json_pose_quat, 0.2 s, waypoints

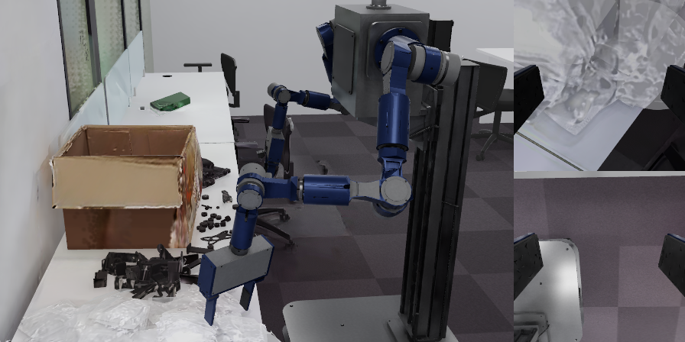R 311 -370 98, 18 0 -98, -4 -100 -1, 86. L 508 509 127, 15 -22 -96, -85 -53 -1, 86. Base. Camera 564 1648 867, -10 -93 -34, -99 11 0
{"right": {"position": [0.311, -0.370, 0.098], "rotation": [0.002, -0.996, 0.022, -0.089], "gripper": 0.086}, "left": {"position": [0.508, 0.509, 0.127], "rotation": [0.062, 0.866, -0.481, 0.120], "gripper": 0.086}, "base": [0.000, 0.000, 0.000]}

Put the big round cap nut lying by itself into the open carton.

{"right": {"position": [0.312, -0.370, 0.098]}, "base": [0.009, 0.004, 0.000]}
